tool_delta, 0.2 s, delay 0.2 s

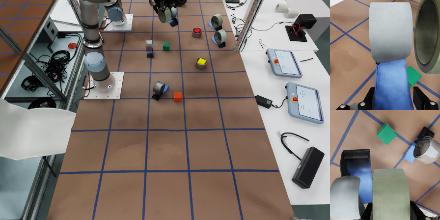R 3 681 1199, -29 91 31, -80 -5 -60, 49. L -2 782 1296, 40 72 -56, -78 -4 -62, 54. Camera 989, -1 86 50, 100 1 0

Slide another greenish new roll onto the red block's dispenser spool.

R502472500500499500460 L500500500500500500460
